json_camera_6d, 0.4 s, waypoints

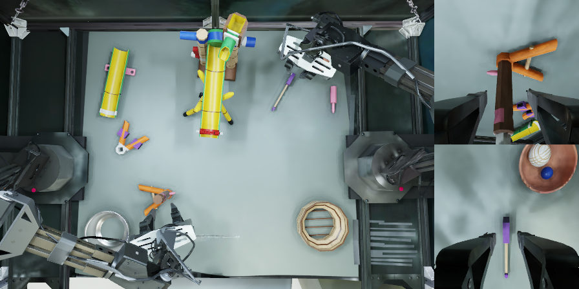R 223 -205 819, 0 7 100, 87 50 -3, 25. L -139 169 745, -14 -40 91, -96 28 -2, 42. Camera 854, 0 -7 -100
{"right": {"position": [0.223, -0.205, 0.819], "rotation": [0.499, -0.864, 0.062, 0.866, 0.498, -0.034], "gripper": 0.025}, "left": {"position": [-0.139, 0.169, 0.745], "rotation": [0.246, 0.873, 0.422, -0.959, 0.282, -0.022], "gripper": 0.042}}

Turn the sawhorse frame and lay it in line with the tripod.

{"right": {"position": [0.223, -0.205, 0.819], "rotation": [0.499, -0.865, 0.061, 0.867, 0.497, -0.034], "gripper": 0.026}, "left": {"position": [-0.141, 0.158, 0.760], "rotation": [0.246, 0.866, 0.436, -0.959, 0.283, -0.020], "gripper": 0.042}}
